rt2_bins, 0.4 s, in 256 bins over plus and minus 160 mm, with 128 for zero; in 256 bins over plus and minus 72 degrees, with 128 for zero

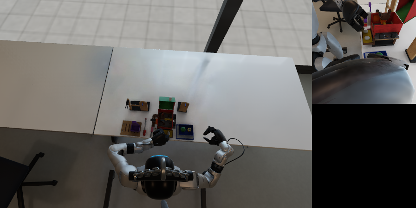R 238 -276 181, 11 86 -49, 99 -13 -2, 13, tips -29 72 132, -26 89 124, -56 39 53. L 266 -12 75, 50 -1 -86, -4 -100 -1, 25, tips 29 66 128, 30 98 124, 58 42 50. Camera 26 15 1137, 40 1 -92, 3 -100 0

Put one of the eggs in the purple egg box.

0 128 128 128 128 128 128 203 128 128 128 128 128 128 128 128 128 134 125 120 128 128 128 172 128 128 128 128 128 128 128 128 128
